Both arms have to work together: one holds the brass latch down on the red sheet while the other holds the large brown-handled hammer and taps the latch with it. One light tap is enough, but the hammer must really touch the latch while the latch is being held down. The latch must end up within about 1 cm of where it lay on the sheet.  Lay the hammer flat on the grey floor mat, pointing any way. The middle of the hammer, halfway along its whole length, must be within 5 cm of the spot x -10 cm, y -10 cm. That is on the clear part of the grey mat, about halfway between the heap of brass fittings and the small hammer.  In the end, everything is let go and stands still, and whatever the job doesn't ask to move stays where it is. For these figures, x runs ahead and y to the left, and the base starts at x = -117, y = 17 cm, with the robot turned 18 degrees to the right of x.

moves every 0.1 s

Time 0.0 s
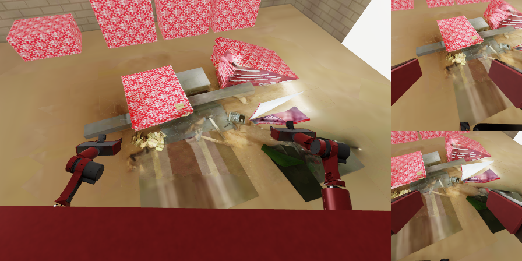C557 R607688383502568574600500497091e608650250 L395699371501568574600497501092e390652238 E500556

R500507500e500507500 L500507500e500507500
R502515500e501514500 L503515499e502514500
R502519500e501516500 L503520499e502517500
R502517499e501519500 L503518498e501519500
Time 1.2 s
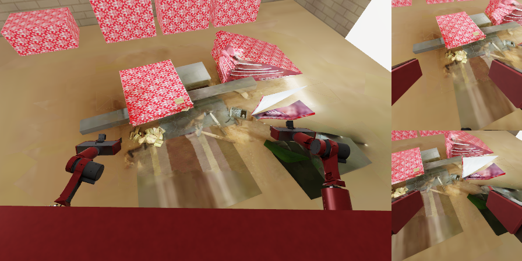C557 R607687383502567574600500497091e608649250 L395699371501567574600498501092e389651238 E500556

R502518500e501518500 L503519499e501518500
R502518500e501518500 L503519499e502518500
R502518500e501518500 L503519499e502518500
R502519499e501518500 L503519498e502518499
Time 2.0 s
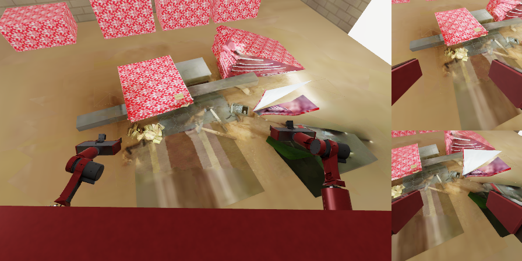C557 R607687383502567574600500497091e608649250 L395699371501567574600498501092e389651238 E500556

R502518500e501518500 L503519499e501518500
R502518500e501517500 L503519499e502518500
R502518500e501517500 L503519499e502518500
R502518500e501518500 L503519498e502518500
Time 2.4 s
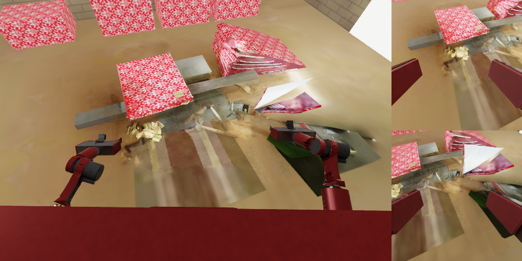C557 R607687383502567574600500497091e608649250 L395699371501567574600498501092e389651238 E500556

R503519499e501518500 L503519498e502518499
R501519499e500518500 L503519499e501518500
R501518500e500518500 L503519499e501518500
R501518500e500518500 L503519499e502518500
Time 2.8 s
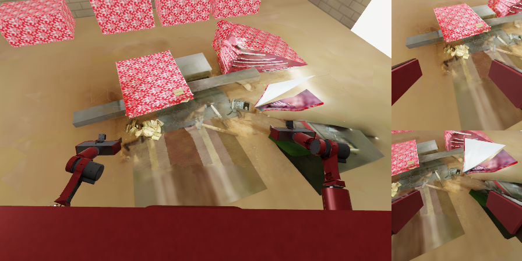C557 R607687383502567574600500497091e608649250 L395699371501567574600498501092e389651238 E500556

R501518500e500517500 L503519499e502518500
R500518500e500517500 L503519498e502518499
R500518500e501518500 L503519498e502518499
R501518500e501518500 L503519499e502518500
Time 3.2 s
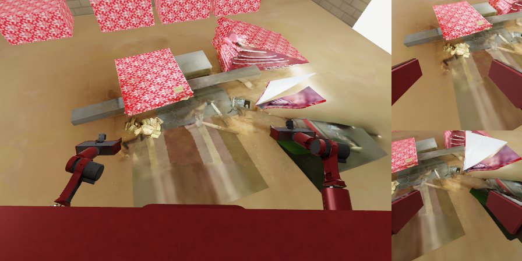C557 R607687383502567574600500497091e608649250 L395699371501567574600498501092e389651238 E500556

R501518500e500518500 L502519499e501518500
R500518500e500518500 L502519498e501518500
R500517500e500518500 L503519499e502518500
R501517500e500517500 L503519499e502518500
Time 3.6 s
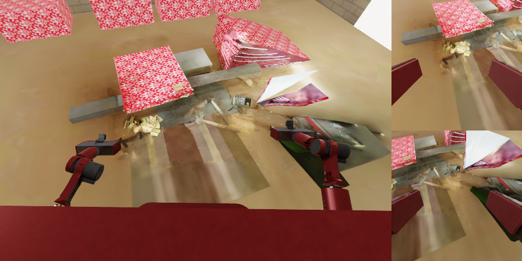C557 R607687383502567574600500497091e608649250 L395699371501567574600498501092e389651238 E500556

R501518500e500517500 L503519499e502518500
R500518500e500518500 L503519498e502518500
R500518500e500518500 L503518498e502518500
R501518500e500518500 L503519499e502518500
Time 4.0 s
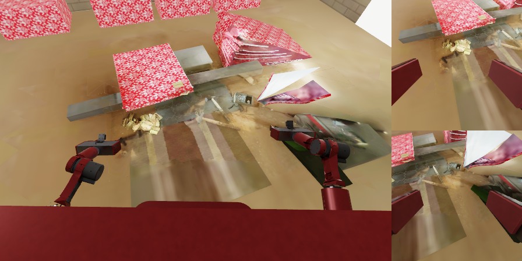C557 R607687383502567574600500497091e608649250 L395699371501567574600498501092e389651238 E500556

R500518500e501518500 L503519499e501518500
R500518500e501518500 L503519499e501518500
R501518500e500518500 L503519499e502518500
R501518500e500518500 L503519499e502518500
